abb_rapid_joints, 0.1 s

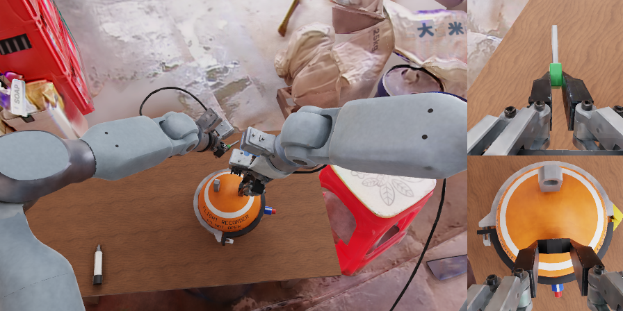R joints 77 71 -119 111 108 -23 -20, 424 -14 651, 10 36 -93, 96 -28 0, 29. L joints 141 68 -74 -77 -99 21 8, 630 13 513, 35 -40 -85, -83 -55 -8, 10. Camera 103 31 1381, 50 -4 -87, -8 -100 0
T_ROB_R: MoveAbsJ [76.7,71.1,-118.7,110.6,107.7,-22.5,-19.7], vmax, fine, tool0;
T_ROB_R: g_MoveTo 28.9;
T_ROB_L: MoveAbsJ [141.0,68.2,-74.3,-76.7,-98.7,20.6,8.1], vmax, fine, tool0;
T_ROB_L: g_MoveTo 9.8;

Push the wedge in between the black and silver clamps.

T_ROB_R: g_MoveTo 0.0;
T_ROB_L: MoveAbsJ [134.4,64.1,-69.7,-84.6,-91.3,14.8,9.7], vmax, fine, tool0;
T_ROB_L: g_MoveTo 0.0;
